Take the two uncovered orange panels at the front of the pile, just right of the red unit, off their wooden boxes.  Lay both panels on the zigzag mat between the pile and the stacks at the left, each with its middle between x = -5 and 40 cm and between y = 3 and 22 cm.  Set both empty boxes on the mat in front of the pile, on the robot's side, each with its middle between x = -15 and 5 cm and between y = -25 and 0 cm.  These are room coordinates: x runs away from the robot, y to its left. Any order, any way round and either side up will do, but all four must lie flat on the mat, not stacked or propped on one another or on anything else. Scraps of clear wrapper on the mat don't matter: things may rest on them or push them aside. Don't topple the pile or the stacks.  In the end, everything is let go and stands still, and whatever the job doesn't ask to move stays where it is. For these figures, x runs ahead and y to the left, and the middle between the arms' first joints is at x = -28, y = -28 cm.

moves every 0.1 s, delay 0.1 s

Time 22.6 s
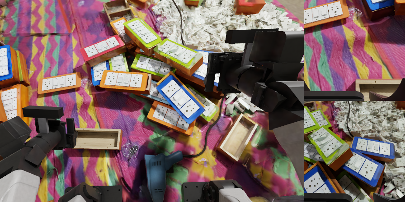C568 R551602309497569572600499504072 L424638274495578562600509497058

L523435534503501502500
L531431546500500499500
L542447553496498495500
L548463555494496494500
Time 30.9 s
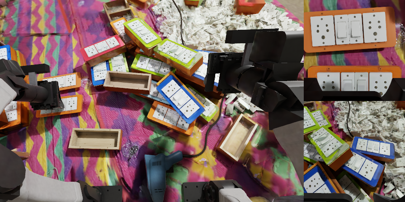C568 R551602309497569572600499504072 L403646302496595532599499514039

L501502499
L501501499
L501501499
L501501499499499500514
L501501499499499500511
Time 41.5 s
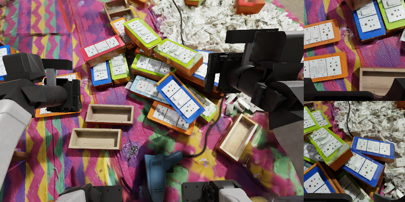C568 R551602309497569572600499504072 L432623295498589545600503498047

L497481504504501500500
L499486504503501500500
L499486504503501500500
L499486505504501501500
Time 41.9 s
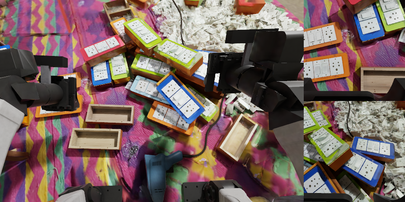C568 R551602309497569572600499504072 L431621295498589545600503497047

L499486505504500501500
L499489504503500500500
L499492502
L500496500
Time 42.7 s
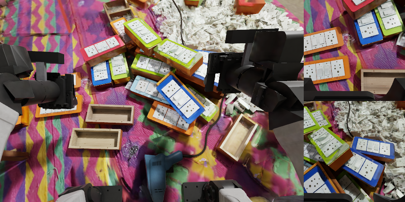C568 R551602309497569572600499504072 L431617296499588548600503497047

hold
hold
hold
hold
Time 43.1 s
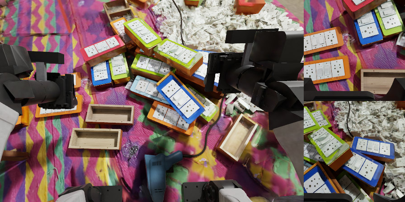C568 R551602309497569572600499504072 L431617296499588548600503497047

hold
hold
hold
hold
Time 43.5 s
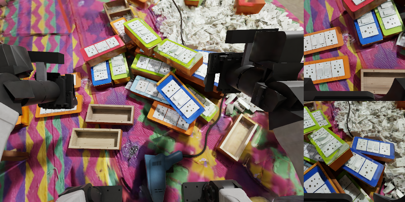C568 R551602309497569572600499504072 L431617296499588548600503497047

hold
hold
hold
hold
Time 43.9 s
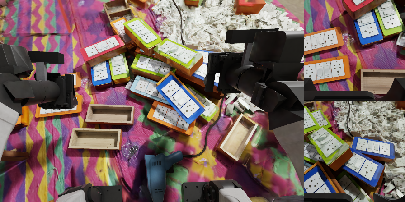C568 R551602309497569572600499504072 L431617296499588548600503497047

done
